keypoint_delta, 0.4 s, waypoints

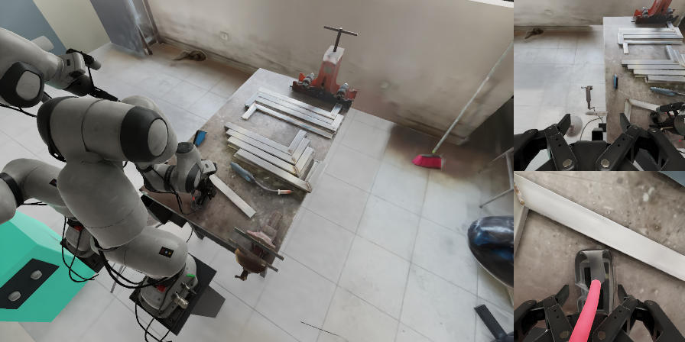R -262 954 510, -1 100 -1, 94 1 -33, 89. L -550 560 708, 25 86 44, 87 0 -49, 89. Camera 971, 0 83 56, 100 0 0

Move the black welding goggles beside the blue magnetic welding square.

R504500499543500487461498517
